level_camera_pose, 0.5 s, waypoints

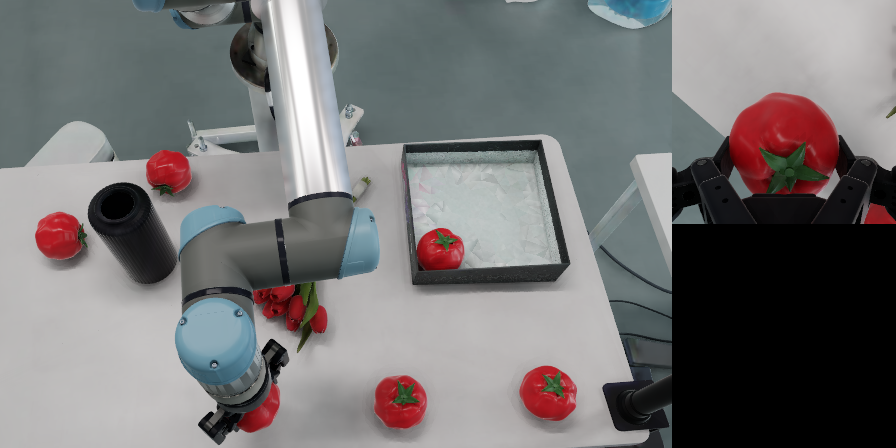R -111 872 182, 0 100 1, 62 0 79, 79. Camera 973, 1 88 47, 100 -1 0
R472718295500600501562500579079

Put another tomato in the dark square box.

R518712308502600492564505576039
